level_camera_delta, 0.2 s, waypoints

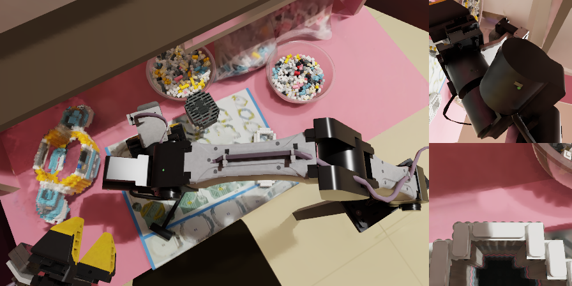R -129 650 212, -22 68 70, 95 -1 31, 62. L -195 509 0, 27 19 94, -12 -97 23, 93. Camera 728, 0 96 28, 100 0 0

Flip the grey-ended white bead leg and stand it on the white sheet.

R500500500499500500525 L500500500500500500501
